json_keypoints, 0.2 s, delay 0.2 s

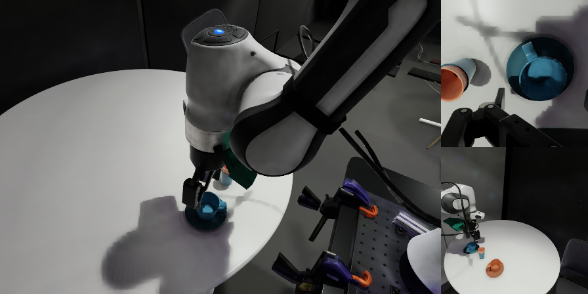R 493 97 74, 1 -1 -100, -1 100 -1, 88. Camera 344 403 537, 28 -67 -69, -88 -46 9
{"arm": {"points": [491.8, 98.4, 193.7, 493.5, 43.1, 74.3, 492.4, 150.9, 73.2]}}

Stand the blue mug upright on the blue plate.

{"arm": {"points": [487.0, 98.8, 252.1, 487.0, 45.1, 131.9, 485.9, 153.3, 132.3]}}
